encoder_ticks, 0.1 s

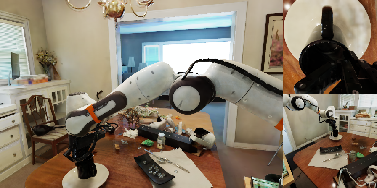R joints 7 62 -2 -56 0 127 15, 808 78 122, 12 -2 -99, 15 99 0, 9. Camera 223 552 592, 45 -87 -19, -89 -46 -1
2131,2758,2020,1405,2043,3489,2213,9

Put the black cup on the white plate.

2132,2757,2019,1402,2044,3492,2213,0
